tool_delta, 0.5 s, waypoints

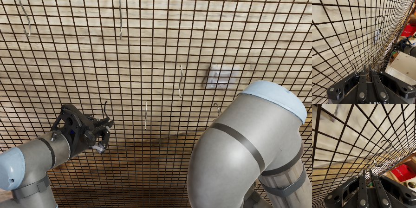R 390 1114 440, 62 38 69, 72 -62 -32, 17. L -97 966 418, 57 57 59, 72 0 -69, 12. Camera 2234, 3 90 44, 100 -3 0

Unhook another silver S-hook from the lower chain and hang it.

R500505523500501500500 L500500499500500500501
